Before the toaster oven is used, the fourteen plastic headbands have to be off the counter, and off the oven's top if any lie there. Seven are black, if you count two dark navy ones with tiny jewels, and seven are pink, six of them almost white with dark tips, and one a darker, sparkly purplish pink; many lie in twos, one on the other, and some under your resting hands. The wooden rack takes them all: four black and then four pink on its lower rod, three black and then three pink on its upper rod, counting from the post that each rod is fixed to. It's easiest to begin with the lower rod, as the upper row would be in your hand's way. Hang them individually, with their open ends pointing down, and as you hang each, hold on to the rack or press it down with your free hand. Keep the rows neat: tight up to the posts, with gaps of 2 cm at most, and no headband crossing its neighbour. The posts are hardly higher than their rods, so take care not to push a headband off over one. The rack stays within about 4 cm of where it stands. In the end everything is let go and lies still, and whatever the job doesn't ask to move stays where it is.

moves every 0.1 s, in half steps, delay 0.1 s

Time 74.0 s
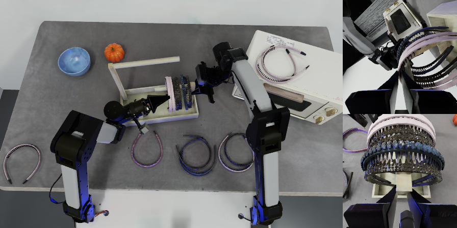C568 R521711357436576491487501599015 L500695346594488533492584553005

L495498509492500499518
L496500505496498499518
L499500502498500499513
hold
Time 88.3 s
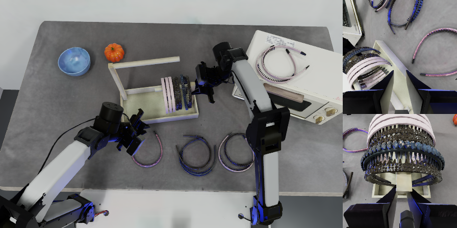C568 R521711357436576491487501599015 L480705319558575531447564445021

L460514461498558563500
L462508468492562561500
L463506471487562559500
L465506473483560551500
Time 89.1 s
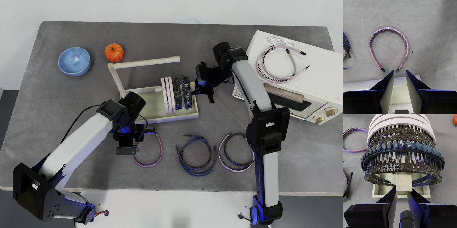C568 R521711357436576491487501599015 L469710311505600500400505506022

L495534490494508504500
L499518496
L499506497
L499500496
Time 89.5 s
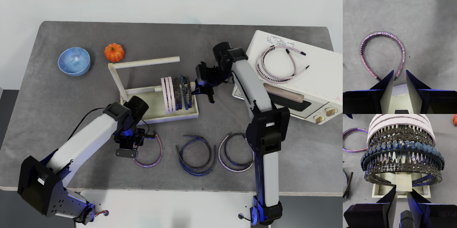C568 R521711357436576491487501599015 L467715309501600497401501511022

L500500494
L500500494
L500500494
L500500494
L499500496
hold
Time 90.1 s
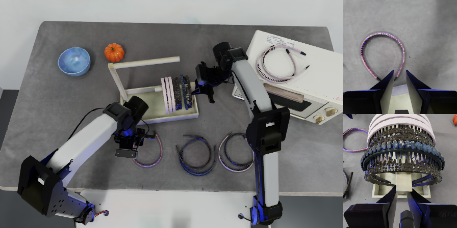C568 R521711357436576491487501599015 L467715309501600497401501511022

hold
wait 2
L496512499502500501500
L492522497504502501500
L487548500506504502500
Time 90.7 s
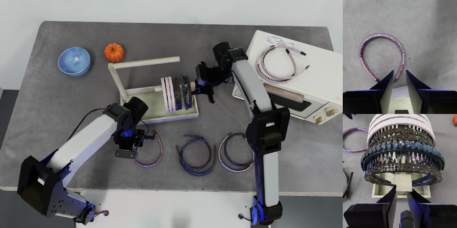C568 R521711357436576491487501599015 L467716308501600496401501511022

L484568503508506501500
L489566507508504501500
L499550510506502500500
L503534511
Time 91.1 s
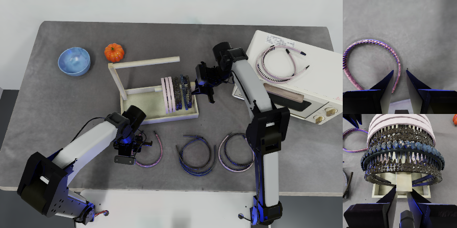C568 R521711357436576491487501599015 L464728307500600497401500513022

L502526507
L500512506504502501478
L498504506504502501478
L497502503504500501490
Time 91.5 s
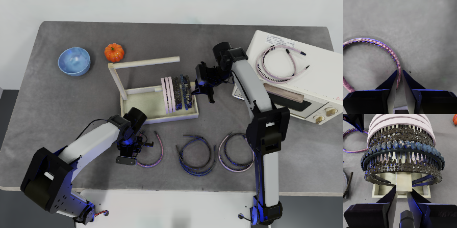C568 R521711357436576491487501599015 L465732307501600498401501514009

L497502503
L497502503
L497502503
L497494503
L497486503
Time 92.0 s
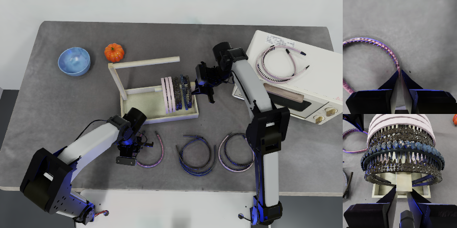C568 R521711357436576491487501599015 L465732308501600499401501514004

L497462501
L501444498
L501436496
L500436494
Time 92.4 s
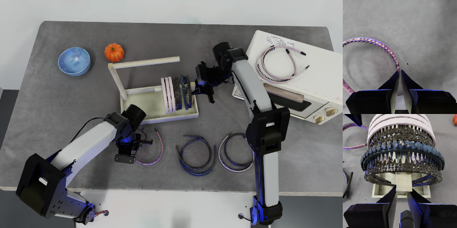C568 R521711357436576491487501599015 L465724309501600501401500514004

L498452493
L498468493
L498486493
L501492496
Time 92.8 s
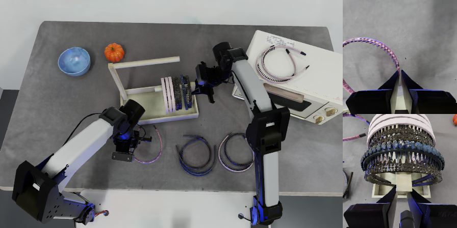C568 R521711357436576491487501599015 L464716308500600501401500514004

L501496496
L503496499
L503498499
L503496499
hold
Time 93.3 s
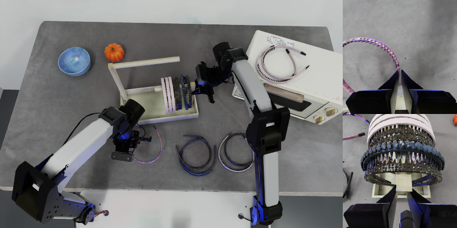C568 R521711357436576491487501599015 L464716308500600500401500514004

hold
hold
hold
hold
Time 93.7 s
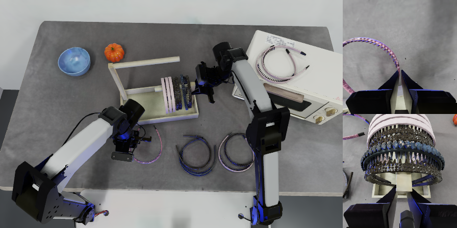C568 R521711357436576491487501599015 L464716308500600500401500514004

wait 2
L502500501497496495497
L506500502497492491497
L513500506495478477497
L521498511496468467497
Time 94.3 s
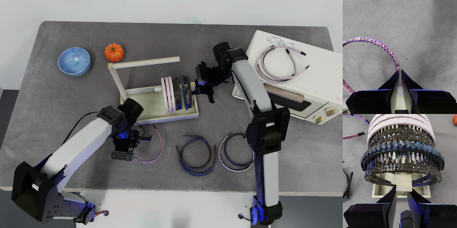C568 R521711357436576491487501599015 L465716308503600499401503512004

L531492521492456453497
L538488525491450444497
L539486528487448437497
L541484528486448434497
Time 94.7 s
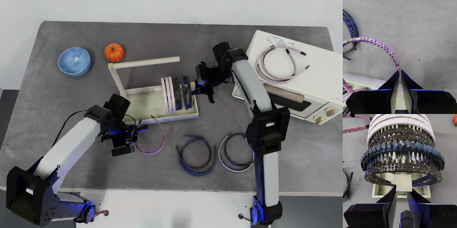C568 R521711357436576491487501599015 L469715311529596498405529486004

L540480532484448434497
L539476536482448433497
L535472539478452434497
L533470540477454431497
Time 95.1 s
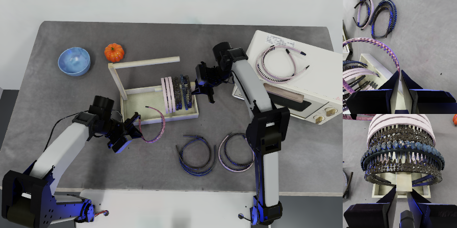C568 R521711357436576491487501599015 L475712316567574506439560449004

L528466541474458432497
L526462542472464434497
L518458542472472440497
L513460538472476444497
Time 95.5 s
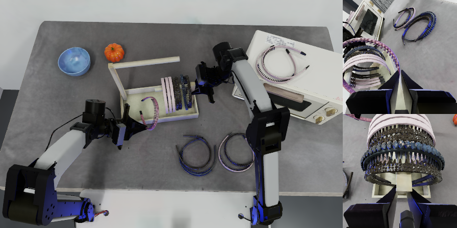C568 R521711357436576491487501599015 L480708322589544516481565426004

L506462534474482451497
L502462532476484458497
L508468534475490462497
L517476537470494465497
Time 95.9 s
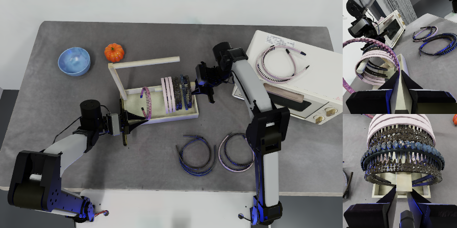C568 R521711357436576491487501599015 L481704328596520521508552415004

L532496542463500466497
L544510544458506469497
L547524537460508474497
L544528525465508478497
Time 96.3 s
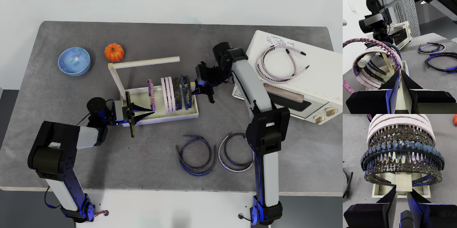C568 R521711357436576491487501599015 L487706336598506517515526405004

L534522513479504487497
L525514506490502492497
L513504506
L503502505
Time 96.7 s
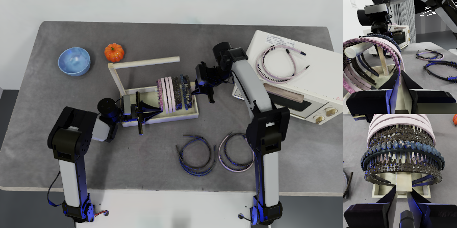C568 R521711357436576491487501599015 L494710338599501512512511401004

L499498504
L499498504
L499500504
L499500504
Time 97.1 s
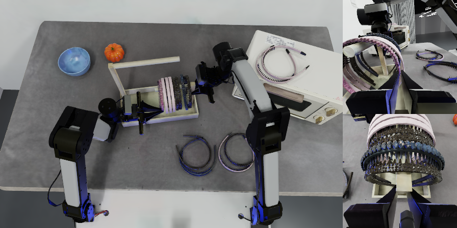C568 R521711357436576491487501599015 L494710338599501512512511401004

hold
hold
hold
hold
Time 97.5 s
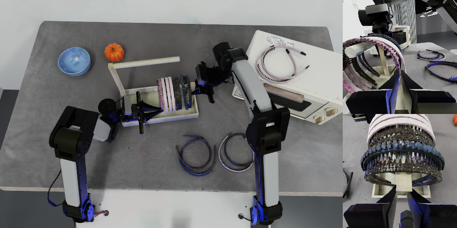C568 R521711357436576491487501599015 L494710339599500513513512402004

hold
L498500499500500500514
L500500500500500500512
L500500500500500500508
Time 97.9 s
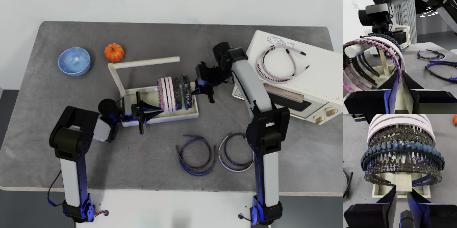C568 R521711357436576491487501599015 L494710339599500513513512402006

hold
hold
hold
L490500499
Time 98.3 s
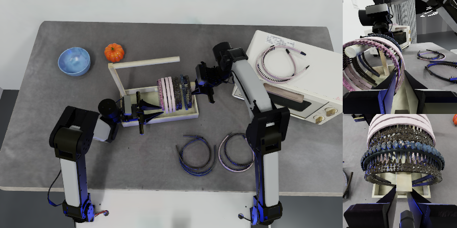C568 R521711357436576491487501599015 L494710339599500513513512402014

L479500499
L460498495
L444496490
L442492489498498506500
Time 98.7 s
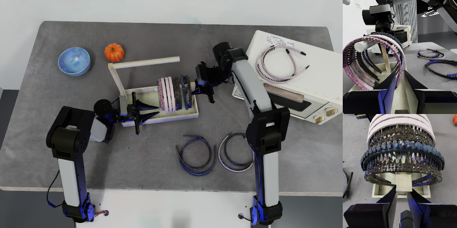C568 R521711357436576491487501599015 L489711339599501515515511402014

L447488489497494509500
L465492484495492515500
L475502481494492519500
R500500500500500500530 L480508483492492523513
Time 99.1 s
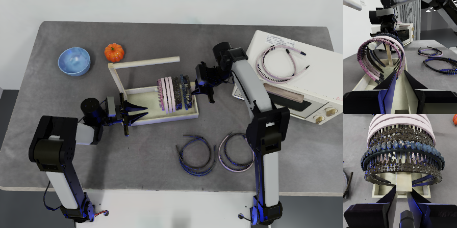C568 R521711357436576491487501599015 L480708337598507520519510402014

R500498500500500500530 L477512488492490523513
R508492503500500500524 L472514489492492525507
R516484503500498500506 L471512492491492527500
R524478504 L467510491491496528500
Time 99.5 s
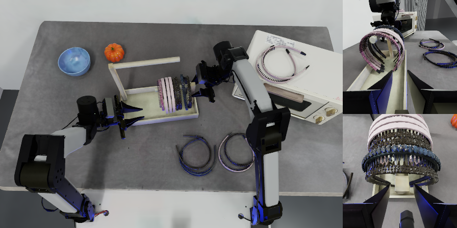C568 R521709358435576492488500599043 L475709335594523525524508403027

R527480501 L465508490492496531500
R531476496495502496500 L460506487489500532500
R532468494493506496500 L457506484488502536500
R525452481482526492500 L450504479487504540500
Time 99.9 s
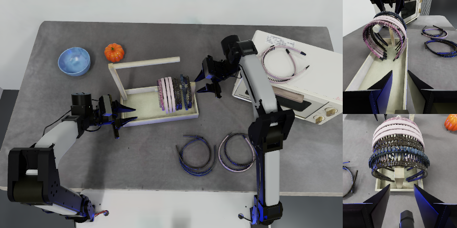C568 R525703359435576492488500599043 L469710335588539526525507404027

R521442469470542488500 L446502478485508544500
R510438459461558485479 L444500477483510545500
R504442457456566485479 L444500473481512544500
R500452456456572487487 L466512474483512532500
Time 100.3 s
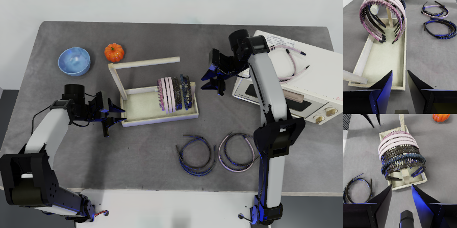C568 R529689354437578497516517597030 L457710333572567519521505402027

R501458454456574487500 L486520478486512523500
R501462458460576489500 L509524486492508510500
R501464460461576491500 L516518495
R503470461462578494500 L515510499
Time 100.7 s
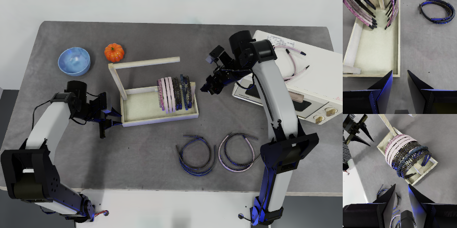C568 R528680344442581502557538573023 L455714330563577509515500401027

R504474461463578496500 L508500501
R508478465463578496500 L504496499
R507482466465578499500 L504496499
R509490467465578499500 L503496499
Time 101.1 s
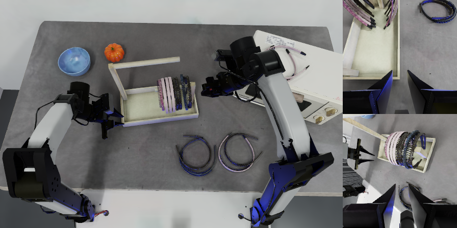C568 R528674337445583508580549534023 L456715330563577509515500401027

R509492467466578501500 L503496499
R512498470468578502500 L503496499
R511502474468578502500 L503496499
R512508477468578502500 L503496499
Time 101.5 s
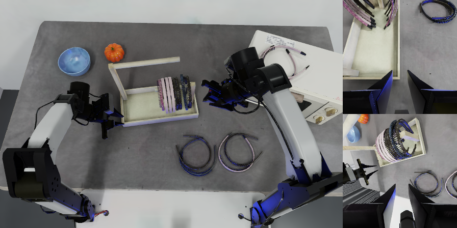C568 R529671328449585514582552476023 L456715330563577510515501401027

R511512479468580502500 L503496499
R515518482468580502500
R515522482467580504500
R513530485468578502500
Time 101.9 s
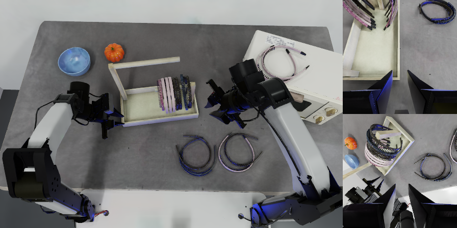C568 R530673322454587517557544431023 L456715330563577509514500401027

R513536487466578501500
R514546490467578497500
R514552490465578497500
R514560490466580493500
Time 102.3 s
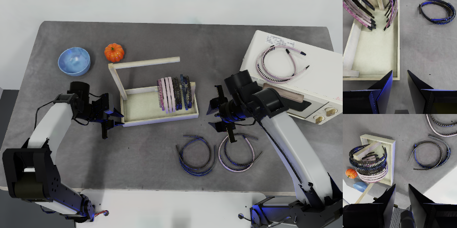C568 R531680317460590516517525405023 L456714330563577510514500401027

R515564492466580493500
R518570491468578489500
R518574489466578487500
R518582485470578484500
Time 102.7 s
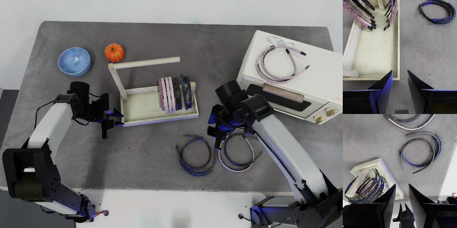C568 R532692314470595511471502404023 L456714330563577510514500401027

R518586483472578482500
R514588490480562483500
R510588495487546487500
R506566500495526490500
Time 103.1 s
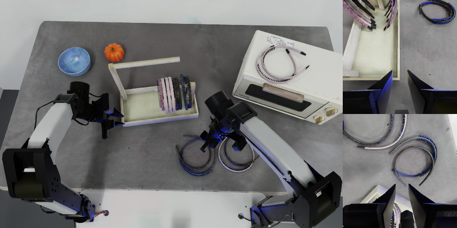C568 R534708311481598504435490425023 L456714330563577510514500401027

R505544504500512494500
R504522506504504495500
R508512503502500494500
R508506501502500494500
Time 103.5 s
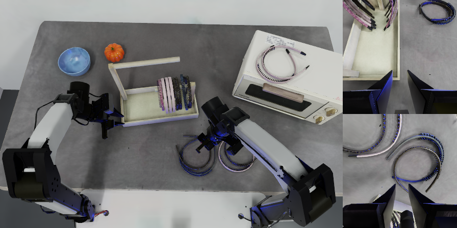C568 R533715311482598504429489431023 L456714330563577510514500401027

R508506501501500492500
R508506501501500492500
R511504499500500494500
R509502499
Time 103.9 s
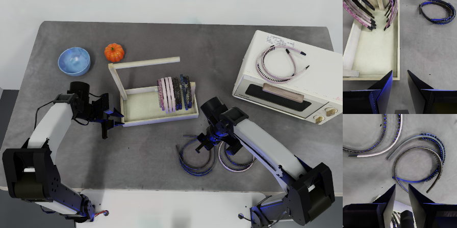C568 R533715311483598504429490431023 L456714330563577510514500401027

R506502500
hold
hold
hold
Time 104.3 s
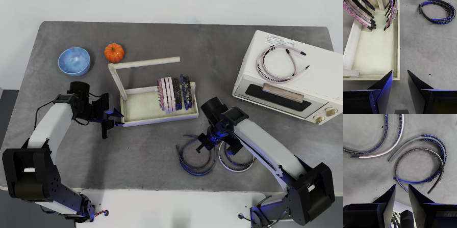C568 R534716311484599504428491431023 L456714330563577510514500401027

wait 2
R501508503502498501500 L506508502
R504514506 L511516504
R506534513504496499500 L523532506497500501500
R508552520504492499500 L533544509
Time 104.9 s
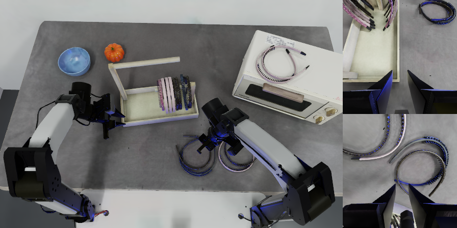C568 R535718311484599504429492430023 L458716330564577509514500401027

R501562517502494501500 L535548510499500504500
R493558515 L530546512
R489542509 L520536511
R491526508 L515530507
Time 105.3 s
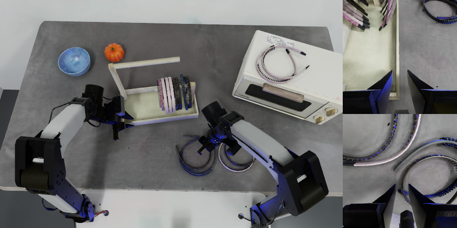C568 R536729313485599504431492428023 L465724331564577507513498401027

R492510506504500501477 L506518506503498503473
R495504503502500501477 L501510504501498503473
R496502501500500500490 L497506503501500503486
L496506501499500504495
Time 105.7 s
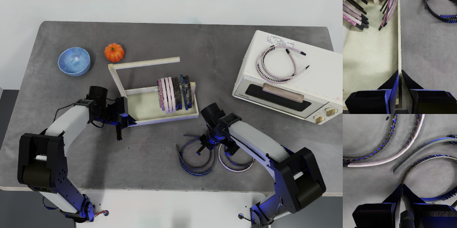C568 R535731313485599505431493428002 L466726331563577508514499401005

L496506501499500504495
L496506499499500502495
R497494501 L496506499
R499484502 L496506499
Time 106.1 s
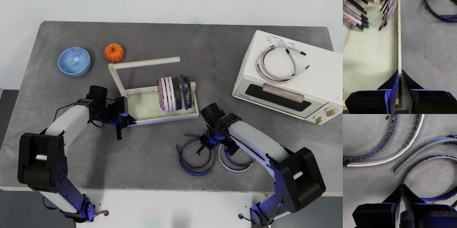C568 R535731313485599505431493428002 L466726332563577508514499401005

R500462500 L496504499
R500444500 L498504499
R501434498 L498504499
R501434496 L498504499
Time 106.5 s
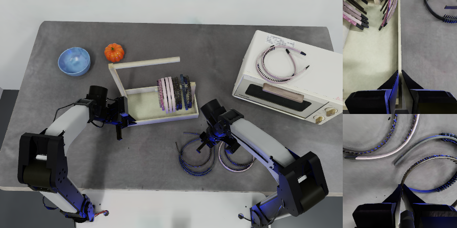C568 R535724314485599505431493428002 L466726332563577508514499401005

R502452494 L498504499
R502468494 L498504499
R502484494 L498504499
R499490497 L498504499
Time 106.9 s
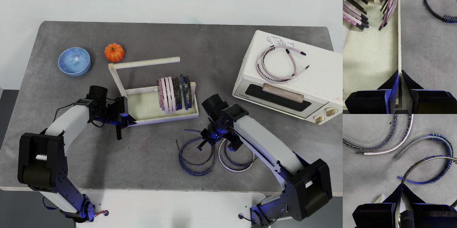C568 R535716314485599504431493428002 L466726332563577508514499401005

R498494499 L498504499
R500496500 L498504499
R500496500 L498504499
R500496500 L498504499
L498504499
L498504499
L498504499
L498504499
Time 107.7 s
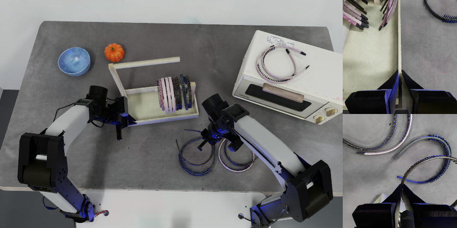C568 R535715314485599504431493428002 L466726332563577508514499401005

R496494507506494502498 L498504499
R494488511510490501498 L498504499
R485472525523476501498 L498504499
R478458535532464498498 L498504499
R470438547546452496498 L498504499
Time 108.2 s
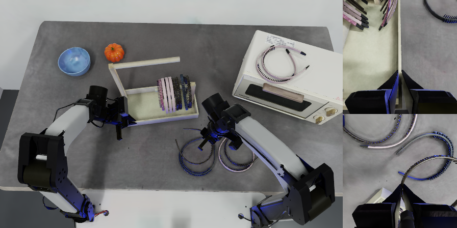C568 R534712316484598511437498422002 L466726332563577508514499401005

R467426554555444493498 L498504499
R463418559559440492498 L498504499
R461416561562438491498 L498504499
R459414560563438487498 L498504499
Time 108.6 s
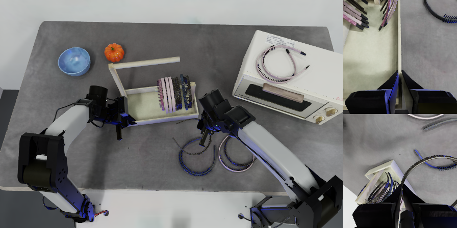C568 R527698325478591536466527410002 L466726332563577508514499401005

R456412561564440485498 L498504499
R454408563566440486498 L498504499
R454406561566442484498 L498504499
R453404558568442485498 L498504499
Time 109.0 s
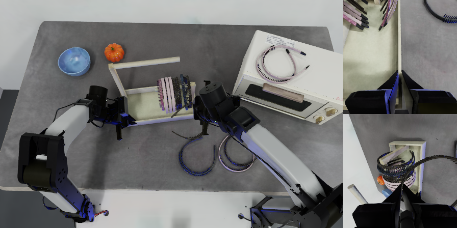C568 R520685334468577554497557418002 L466726332563577508514499401005

R451404558570442485498 L498504499
R453408560571444484498 L498504499
R450410561573446482498 L498504499
R448422561573448482498 L498504499
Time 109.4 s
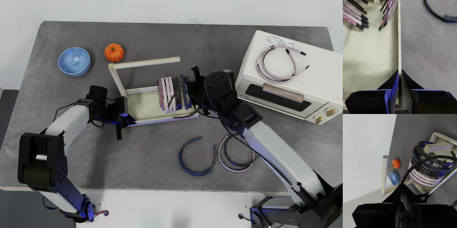C568 R511668346450554568530584456002 L466726332563577508514499401005

R445428558575448485498 L498504499
R435444548576448487498 L498504499
R427454541577448492498 L498504499
R418474523576450494498 L498504499
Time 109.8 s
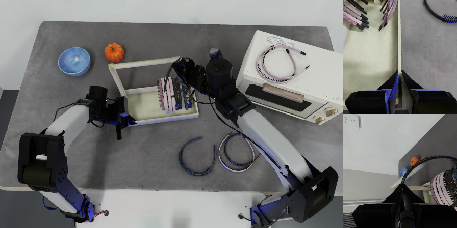C568 R501659356431531566544590504003 L466726332563577508514499401005

R417484510575452498498 L498504499
R414502486570450498498 L498504499
R413518469568448498498 L498504499
R414530454567448495498 L498504499
